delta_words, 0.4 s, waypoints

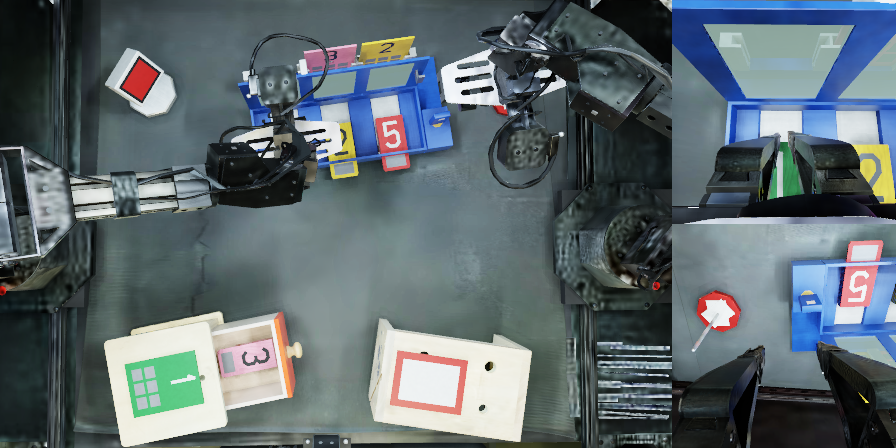R 209 683 205, 1 100 0, -99 1 -14, 41. L -61 803 189, -8 84 54, 99 -1 15, 4. Camera 853, 2 100 5, 100 -2 0

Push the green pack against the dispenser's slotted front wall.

R right 0 tipaway 0 close 1 L left 2 down 3 away 3 tipaway 0 close 1
